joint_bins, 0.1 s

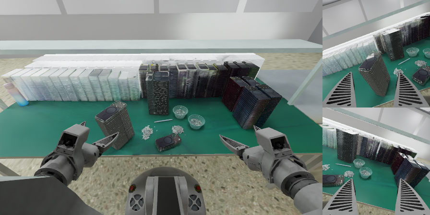R joints -156 6 6 -166 -20 -25 16, 107 -271 292, 92 -3 -40, 10 -95 30, 119. L joints 168 46 -24 -165 -25 20 34, 112 261 307, 93 0 -38, -13 -94 -32, 119. Base. Camera -225 26 688, 78 0 -63, 0 -100 0

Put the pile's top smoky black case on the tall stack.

128 128 128 128 128 128 128 253 128 128 128 128 128 128 128 253 131 125 128
